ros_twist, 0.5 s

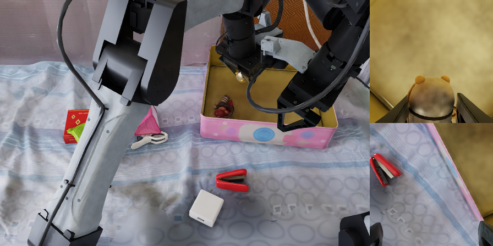R 217 -147 169, 17 20 -97, 79 -61 1, 84. L 411 -104 91, 19 -25 -95, -77 -63 1, 39. Camera -156 51 548, 67 -2 -74, -2 -100 0

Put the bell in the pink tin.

right_twist: {linear: {x: -0.032, y: 0.072, z: -0.074}, angular: {x: -0.09, y: 0.03, z: 0.53}}
right_gripper: {position: 0.076}
left_twist: {linear: {x: 0.014, y: -0.016, z: -0.101}, angular: {x: -0.02, y: -0.01, z: 0.11}}
left_gripper: {position: 0.034}
